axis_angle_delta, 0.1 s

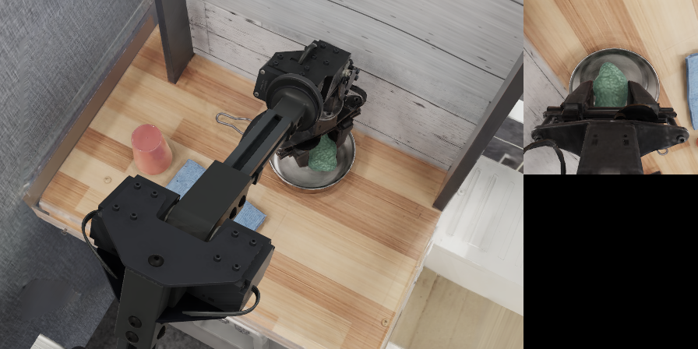R 384 13 42, 0 -1 -100, -88 47 -1, 36. Camera 71 -97 766, 33 19 -93, 49 -87 0

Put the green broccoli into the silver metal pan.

position: -0.3 0.3 -0.7; rotation: 0.78 0.56 -0.27 0.9; gripper: 0.0
